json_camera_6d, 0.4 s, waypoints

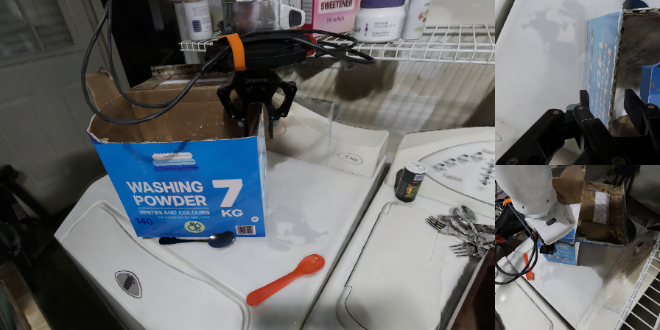R 23 -63 504, 8 82 57, -99 3 11, 37. Camera 446, -8 -82 -57
{"arm": {"position": [0.023, -0.063, 0.504], "rotation": [-0.074, 0.572, -0.817, -0.994, 0.026, 0.108], "gripper": 0.037}}

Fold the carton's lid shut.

{"arm": {"position": [-0.007, -0.136, 0.473], "rotation": [-0.072, 0.569, -0.819, -0.994, 0.028, 0.107], "gripper": 0.000}}
